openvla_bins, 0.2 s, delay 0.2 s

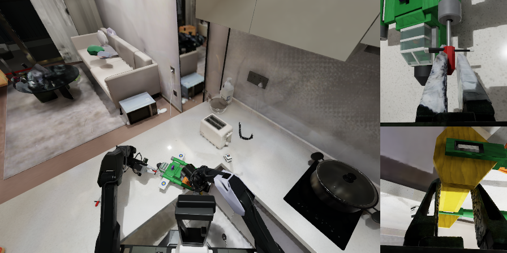R 67 336 907, 15 43 89, -92 -27 29, 29. L -222 267 967, 80 44 41, -39 90 -20, 12. Camera 966, 0 -70 -72

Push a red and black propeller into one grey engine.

128 128 128 128 128 128 42 128 128 127 128 128 128 18
